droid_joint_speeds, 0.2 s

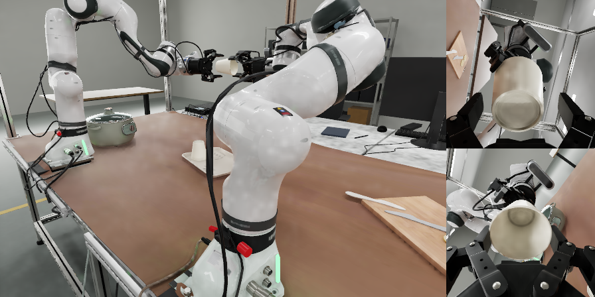R joints -26 58 78 -94 45 138 -48, 545 25 429, -23 97 0, 48 11 -87, 79. L joints -8 5 -18 -124 -117 118 34, 536 76 432, 22 -97 4, 20 8 98, 88. Camera -379 -819 469, 68 66 -33, 70 -72 0

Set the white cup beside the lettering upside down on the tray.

[0.00, 0.00, 0.00, 0.00, 0.01, 0.00, 0.00, 0.56, 0.02, 0.00, -0.02, 0.00, 0.01, 0.00, -0.01, 0.05]
